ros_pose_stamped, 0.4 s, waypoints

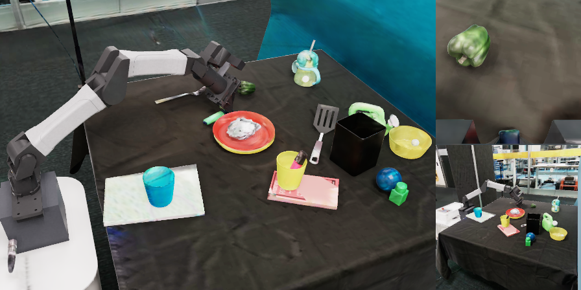R 620 171 16, 65 18 -74, 31 -95 3, 21. Camera 175 -959 805, 27 74 -61, 94 -34 0
pose: {position: {x: 0.6204, y: 0.1714, z: 0.0161}, orientation: {x: -0.920, y: -0.151, z: -0.358, w: 0.041}}
gripper: {position: 0.0214}

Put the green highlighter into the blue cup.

pose: {position: {x: 0.6156, y: 0.1768, z: 0.0170}, orientation: {x: -0.922, y: -0.151, z: -0.352, w: 0.053}}
gripper: {position: 0.0085}
